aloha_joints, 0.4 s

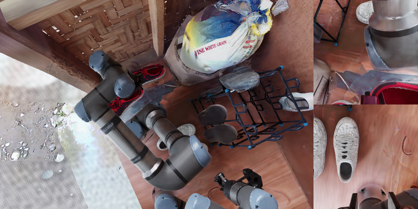R joints -54 -66 -94 -118 94 27, 271 -151 414, -16 -3 -99, 15 -99 0, 40. L joints 17 -56 -112 -127 80 187, 136 380 324, 29 -36 -89, -94 -25 -21, 11. Camera 143 207 1368, 3 7 -100, 90 -43 0
[0.299, -0.980, -1.956, -2.223, 1.396, 3.257, 0.13, -0.938, -1.148, -1.648, -2.065, 1.647, 0.476, 0.45]

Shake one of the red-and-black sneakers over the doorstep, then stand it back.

[0.946, -0.987, -1.806, -2.407, 1.622, 3.399, 0.00, -0.938, -1.148, -1.648, -2.065, 1.647, 0.476, 0.46]
